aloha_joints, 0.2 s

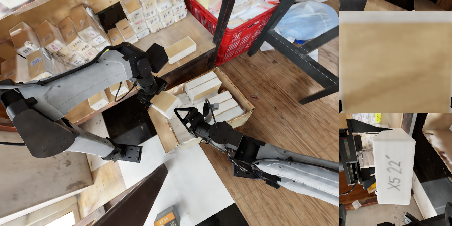R joints 67 77 22 37 9 93, 173 17 138, 51 80 -30, -16 -25 -95, 98. L joints -34 101 81 -69 -1 -91, 271 144 106, 2 2 -100, 85 -53 0, 84. Camera 54 -10 567, 29 17 -94, 10 -98 -15
[-0.585, 1.769, 1.411, -1.209, -0.021, -1.593, 0.86, 1.170, 1.337, 0.380, 0.649, 0.156, 1.619, 0.99]

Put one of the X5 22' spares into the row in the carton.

[-0.585, 1.769, 1.411, -1.209, -0.021, -1.593, 0.60, 1.164, 1.452, 0.433, 0.746, 0.151, 1.624, 1.00]
